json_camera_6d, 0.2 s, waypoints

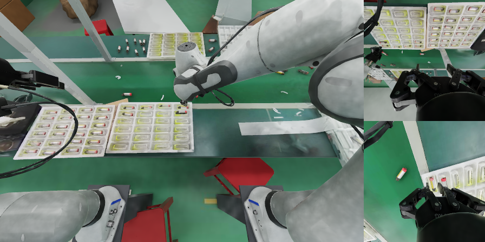R 25 -111 772, 3 46 89, -29 86 -43, 34. L -419 -108 418, 1 -1 100, -100 1 1, 88. Camera 708, -2 -45 -89
{"right": {"position": [0.025, -0.111, 0.772], "rotation": [0.957, 0.246, -0.154, -0.290, 0.855, -0.430], "gripper": 0.034}, "left": {"position": [-0.419, -0.108, 0.418], "rotation": [0.013, 1.000, 0.007, -1.000, 0.013, 0.008], "gripper": 0.088}}

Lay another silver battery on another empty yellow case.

{"right": {"position": [0.053, -0.155, 0.799], "rotation": [0.826, 0.494, -0.273, -0.564, 0.741, -0.366], "gripper": 0.044}, "left": {"position": [-0.419, -0.108, 0.418], "rotation": [0.013, 1.000, 0.007, -1.000, 0.013, 0.008], "gripper": 0.088}}
